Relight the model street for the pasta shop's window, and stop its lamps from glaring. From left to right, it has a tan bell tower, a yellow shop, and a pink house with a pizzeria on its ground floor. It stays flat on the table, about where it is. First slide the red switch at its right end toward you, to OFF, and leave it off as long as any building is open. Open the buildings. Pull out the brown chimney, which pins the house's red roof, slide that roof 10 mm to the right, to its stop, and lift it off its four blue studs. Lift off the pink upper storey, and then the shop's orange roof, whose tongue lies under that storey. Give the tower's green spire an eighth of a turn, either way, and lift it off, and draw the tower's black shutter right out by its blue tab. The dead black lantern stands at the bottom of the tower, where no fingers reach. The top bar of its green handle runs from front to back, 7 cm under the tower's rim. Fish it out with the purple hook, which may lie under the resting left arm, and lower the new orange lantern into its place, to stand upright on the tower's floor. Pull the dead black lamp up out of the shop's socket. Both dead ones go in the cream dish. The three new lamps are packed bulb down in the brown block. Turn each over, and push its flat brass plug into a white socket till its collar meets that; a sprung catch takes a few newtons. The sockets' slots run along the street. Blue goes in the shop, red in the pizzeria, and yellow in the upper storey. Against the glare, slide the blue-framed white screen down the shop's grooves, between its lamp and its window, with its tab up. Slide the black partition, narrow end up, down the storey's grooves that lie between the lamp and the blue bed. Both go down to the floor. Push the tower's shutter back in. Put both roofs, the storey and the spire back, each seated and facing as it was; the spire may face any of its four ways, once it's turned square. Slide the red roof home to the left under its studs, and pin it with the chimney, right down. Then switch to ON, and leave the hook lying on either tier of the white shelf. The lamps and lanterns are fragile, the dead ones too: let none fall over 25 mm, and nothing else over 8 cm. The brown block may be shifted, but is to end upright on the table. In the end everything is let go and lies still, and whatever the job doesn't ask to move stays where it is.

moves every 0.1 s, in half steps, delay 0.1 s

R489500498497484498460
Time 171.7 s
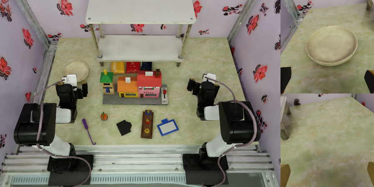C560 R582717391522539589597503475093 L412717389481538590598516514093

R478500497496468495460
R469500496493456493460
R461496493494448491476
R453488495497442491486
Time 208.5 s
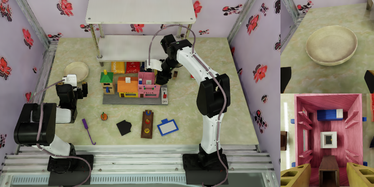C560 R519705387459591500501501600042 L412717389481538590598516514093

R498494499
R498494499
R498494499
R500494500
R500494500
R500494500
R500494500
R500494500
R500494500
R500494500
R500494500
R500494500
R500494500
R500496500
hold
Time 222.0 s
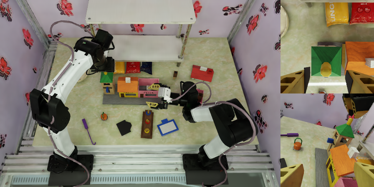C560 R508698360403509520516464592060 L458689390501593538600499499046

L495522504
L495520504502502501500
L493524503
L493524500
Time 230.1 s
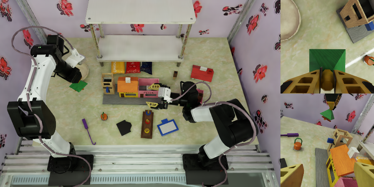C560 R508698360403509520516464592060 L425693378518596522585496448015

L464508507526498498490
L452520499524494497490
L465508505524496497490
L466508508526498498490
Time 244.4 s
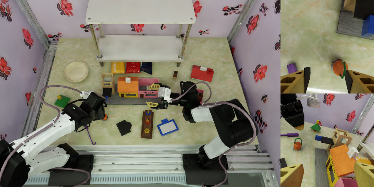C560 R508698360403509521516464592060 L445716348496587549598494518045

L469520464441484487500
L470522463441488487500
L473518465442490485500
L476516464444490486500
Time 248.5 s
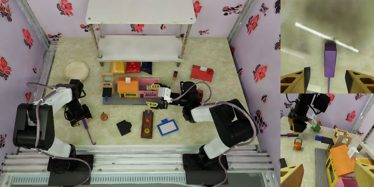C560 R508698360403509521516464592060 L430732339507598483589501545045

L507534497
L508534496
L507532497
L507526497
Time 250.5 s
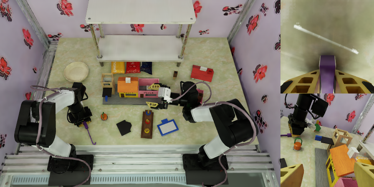C560 R508698360403509521516464592060 L431738339507599485590500545015

L498498499500500500487
L498498499500500500487
L499498497
L499500497
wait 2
L499470497
L499442497
L507410500514504505490
L515384513530508506490
L523380516542510509490
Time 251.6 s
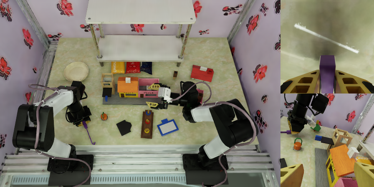C560 R508698360403509521516464592060 L432731339507599488590499543015

L521386512544508513490
L517396511545506516490
L514398515548504515490
L513394523550502515490
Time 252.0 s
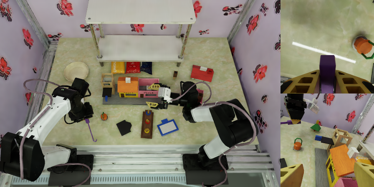C560 R508698360403509521516464592060 L437717339505600507593493536015

L513390531555502515490
L512390539558502515490
L511390544559500513490
L511390556561500513490
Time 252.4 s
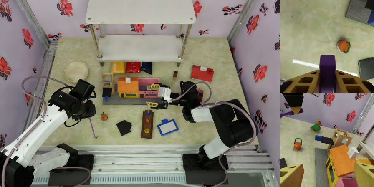C560 R508698360403509521516464592060 L442703341500595532596491526015

L512386564563500511490
L514384575565500511490
L519380586570502507490
L524376601576504506490
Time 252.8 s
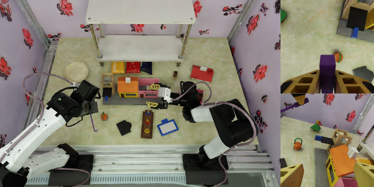C560 R508698360403509521516464592060 L443694345495588548598494520015

L528372608577506504490
L530368620580506503490
L526386597565504501490
L525388602564504502490
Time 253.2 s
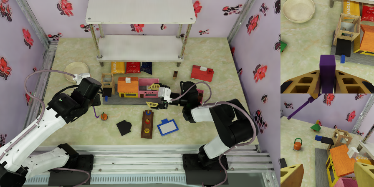C560 R508698360403509521516464592060 L447684357495571570599495513015

L525388609565506503490
L529380621572508505490
L527376627576506506490
L527376624576508506490
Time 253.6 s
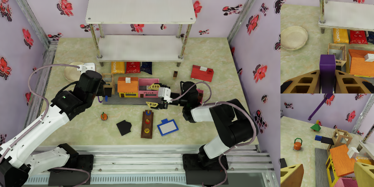C560 R508698360403509521516464592060 L451676369498555584600496505015

L526374619576508506490
L523368612575508503490
L518382580563506499490
L512400549549504495490
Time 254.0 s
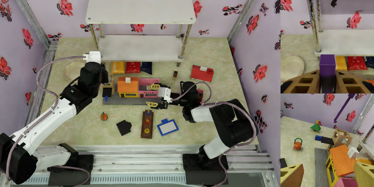C560 R508698360403509521516464592060 L455669385499534594600502500015

L506416523537502491490
L502430516530500491490
L500440514524500492490
L499446512523500491490
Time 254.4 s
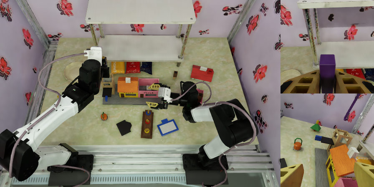C560 R508698360403509521516464592060 L456664388501525597600503498015

L499450512520500492490
L499458509517500492490
L501466506512500493490
L501476503509500494490
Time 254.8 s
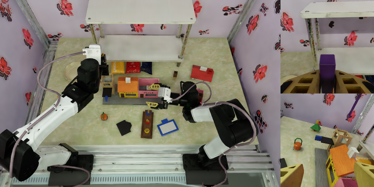C560 R508698360403509521516464592060 L456660389501519598600502499015

L502484501505500496490
L502488501
L500492500
L500494500
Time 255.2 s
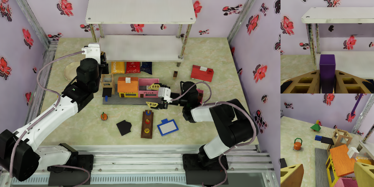C560 R508698360403509521516464592060 L456658390501517599600500499015

L500494500
L500494500
L500496500
L500494500
L500496500
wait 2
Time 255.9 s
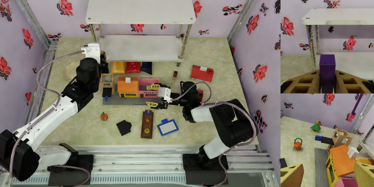C560 R508698360403509521516464592060 L456657390501516599600500499015

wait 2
L501518503502500497490
L501534506504500493490
L502558508503500495490
L502584508
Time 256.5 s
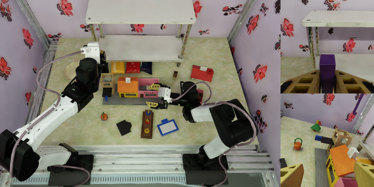C560 R508698360403509521516464592060 L456658390501514599600499499015

L500594507499502494490
L498592506501502491490
L491582503507502486490
L487572501512502482490
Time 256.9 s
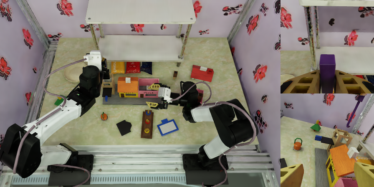C560 R508698360403509521516464592060 L455671391501516599600498499015

L486576500503502488490
L488576499496500495490
L496552499
L497556498492500502490
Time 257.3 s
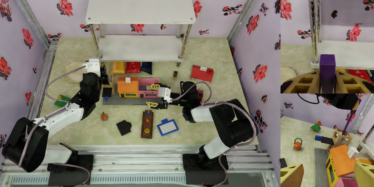C560 R508698360403509521516464592060 L453682392501516599600495500015

L494562498488498504490
L492558497488498504490
L495550494491498503490
L494538491492498502490
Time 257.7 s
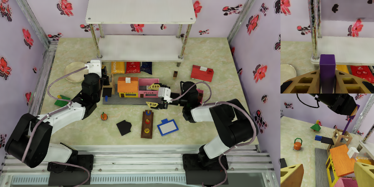C560 R508698360403509521516464592060 L452686393501519598600497500015

L497546493491500503490
L499556497488500504490
L499556497488500504490
L499554497488500504490
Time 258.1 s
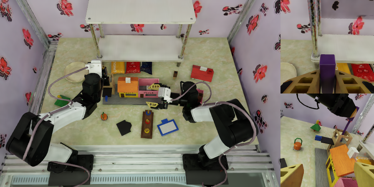C560 R508698360403509521516464592060 L453687393500520598600497500015

L499548497491500503490
L499548497491498503490
L499544497491498503490
L499538497492498502490
